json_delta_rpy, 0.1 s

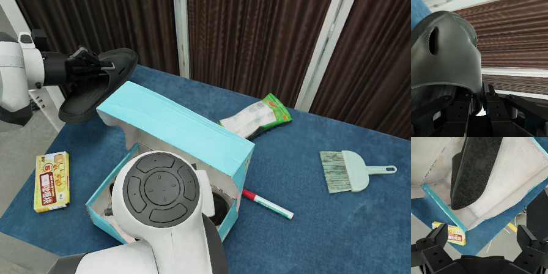R 268 193 249, 16 33 -93, -75 -58 -33, 85. L 573 482 179, 73 -51 -46, 32 -34 88, 9. Camera 109 -9 859, 48 23 -84, 43 -90 0

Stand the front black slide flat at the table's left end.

{"right": {"position": {"x": 2.2, "y": -4.6, "z": -9.1}, "rotation": {"roll": -1.8, "pitch": 0.0, "yaw": -2.4}}, "left": {"position": {"x": 3.2, "y": 3.0, "z": -11.2}, "rotation": {"roll": 0.1, "pitch": 0.1, "yaw": 0.5}, "grip": 0.00}}
